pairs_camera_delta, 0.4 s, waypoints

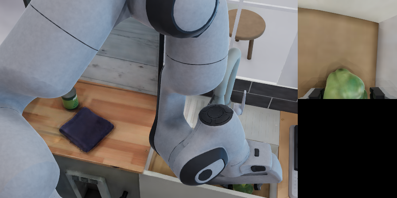R 239 222 941, 36 67 64, 91 -12 -39, 56. Camera 949, 0 -64 -77

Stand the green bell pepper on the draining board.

position x=+0 y=+1 z=+2 rotation rx=+0.8 ry=-0.3 rz=+0.8 grip=-11
